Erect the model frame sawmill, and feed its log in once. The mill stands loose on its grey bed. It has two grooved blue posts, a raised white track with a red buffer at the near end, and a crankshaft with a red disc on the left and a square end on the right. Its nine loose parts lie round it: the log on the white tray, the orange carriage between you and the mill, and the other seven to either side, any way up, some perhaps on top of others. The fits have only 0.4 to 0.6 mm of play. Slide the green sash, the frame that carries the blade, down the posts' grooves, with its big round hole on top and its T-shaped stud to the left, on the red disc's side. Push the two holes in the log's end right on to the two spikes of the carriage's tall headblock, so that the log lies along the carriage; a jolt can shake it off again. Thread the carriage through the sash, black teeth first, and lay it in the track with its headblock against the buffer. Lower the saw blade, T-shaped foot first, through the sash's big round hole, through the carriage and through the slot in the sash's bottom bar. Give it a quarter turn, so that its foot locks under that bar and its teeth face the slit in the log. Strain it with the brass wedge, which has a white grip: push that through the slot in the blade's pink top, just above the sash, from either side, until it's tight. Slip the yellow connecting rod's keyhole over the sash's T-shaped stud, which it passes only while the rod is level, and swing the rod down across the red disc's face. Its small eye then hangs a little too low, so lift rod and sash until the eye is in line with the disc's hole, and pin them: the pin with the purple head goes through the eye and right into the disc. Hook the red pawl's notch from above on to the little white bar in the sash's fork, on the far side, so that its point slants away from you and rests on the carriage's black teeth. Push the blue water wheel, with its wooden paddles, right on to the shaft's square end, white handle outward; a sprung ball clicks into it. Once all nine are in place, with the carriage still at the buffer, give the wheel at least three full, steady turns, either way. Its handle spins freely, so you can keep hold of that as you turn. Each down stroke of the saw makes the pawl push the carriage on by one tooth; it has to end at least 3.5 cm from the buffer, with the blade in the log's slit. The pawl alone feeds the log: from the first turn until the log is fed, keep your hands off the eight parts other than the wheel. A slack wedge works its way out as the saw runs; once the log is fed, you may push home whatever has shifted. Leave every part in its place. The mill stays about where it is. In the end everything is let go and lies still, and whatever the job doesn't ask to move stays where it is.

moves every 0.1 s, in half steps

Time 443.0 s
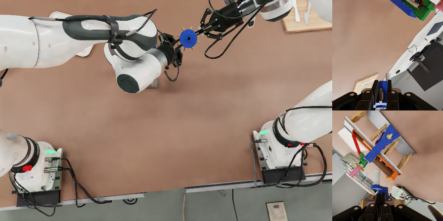C570 R526699401415550483548557433004e622599322 L512702395544550575452442566019e391608314

hold
hold
L502500498500500500481
L502500498500500500481
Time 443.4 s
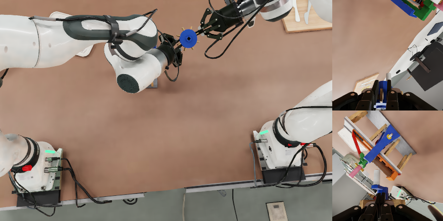C570 R526699401415550483548557433004e622599322 L512702395544550575452443567011e391608314

L500500498500500500482
hold
hold
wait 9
R502500500500500500516
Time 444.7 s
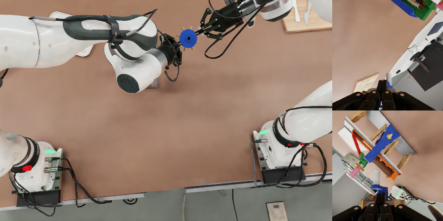C570 R526699401415550483548557433004e622599322 L512702395544550574453443567004e391608314

R502500500500500500516
R502500500500500500516
R500500500500500500505
hold
